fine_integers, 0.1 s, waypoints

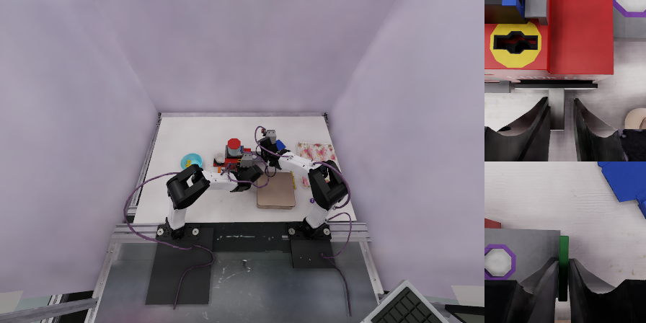R 391 -126 87, 75 -4 -67, -2 -100 3, 8. L 308 -5 36, 82 -1 -57, -1 -100 0, 23. Camera -164 14 945, 51 -1 -86, 0 -100 1
39069,-12592,8730,28341,-143,12694,838,30809,-529,3565,27768,-162,14521,2294

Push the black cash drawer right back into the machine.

39576,-12003,8822,28328,-389,13097,0,31223,-304,2830,28072,-550,13891,1766
